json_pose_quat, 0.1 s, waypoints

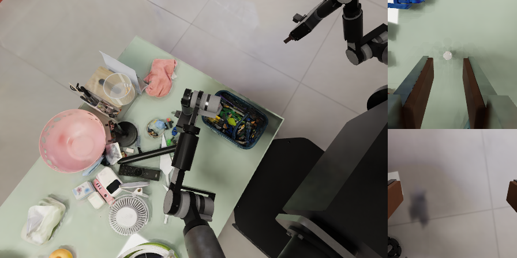R 407 -479 158, 28 1 -96, -2 -100 -2, 74. L 503 75 41, 0 0 -100, 36 -93 0, 20. Camera 268 311 1146, 18 -20 -96, -76 -66 0
{"right": {"position": [0.407, -0.479, 0.158], "rotation": [0.007, -0.990, 0.012, -0.141], "gripper": 0.074}, "left": {"position": [0.503, 0.075, 0.041], "rotation": [0.000, -0.983, -0.186, 0.002], "gripper": 0.020}}

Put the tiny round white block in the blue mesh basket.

{"left": {"position": [0.502, 0.075, 0.016], "rotation": [0.002, -0.983, -0.185, 0.002], "gripper": 0.021}}
